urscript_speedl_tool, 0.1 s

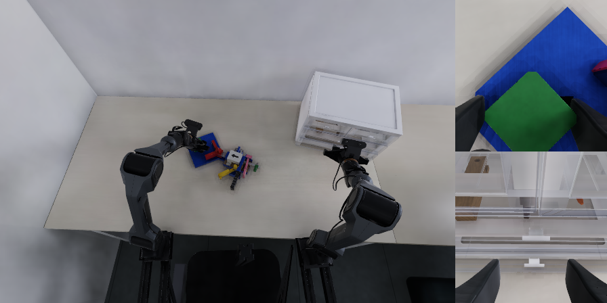R 463 863 454, 21 57 79, 96 1 -26, 53. L -154 954 532, 17 91 39, 92 0 -39, 69. Camera 992, -1 89 46, 100 1 0

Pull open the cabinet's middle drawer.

speedl(in_tool([0.015, 0.006, 0.028, 0.00, 0.00, 0.00]), a=5) # right
rq_move(114) # right
speedl(in_tool([0.000, 0.000, 0.000, 0.00, 0.00, 0.00]), a=5) # left
rq_move(76) # left
